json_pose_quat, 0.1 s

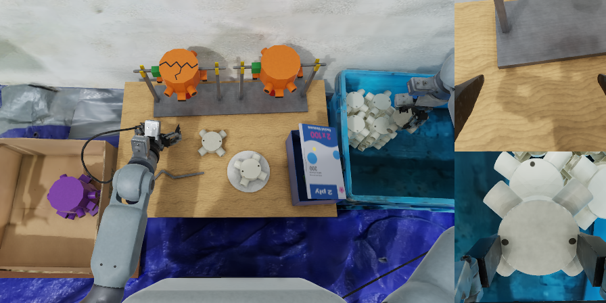R 537 -557 206, -1 0 -100, 100 -2 -1, 62. L 532 224 205, 79 -9 -60, -11 -99 0, 101. Camera 143 1 1184, 28 1 -96, 0 -100 -2
{"right": {"position": [0.537, -0.557, 0.206], "rotation": [0.003, -0.715, -0.699, 0.006], "gripper": 0.062}, "left": {"position": [0.532, 0.224, 0.205], "rotation": [0.024, 0.894, -0.051, 0.444], "gripper": 0.101}}

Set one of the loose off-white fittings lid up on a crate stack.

{"right": {"position": [0.538, -0.524, 0.191], "rotation": [0.010, -0.708, -0.707, 0.000], "gripper": 0.021}}
